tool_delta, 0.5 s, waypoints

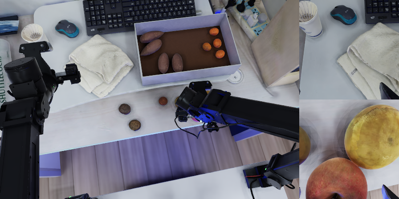R 183 778 206, 11 96 25, 99 -12 3, 86. L -272 604 289, -11 67 74, 99 0 15, 87. Camera 821, 1 95 31, 100 -1 0

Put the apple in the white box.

R500497518502501500466 L500500500500500500501
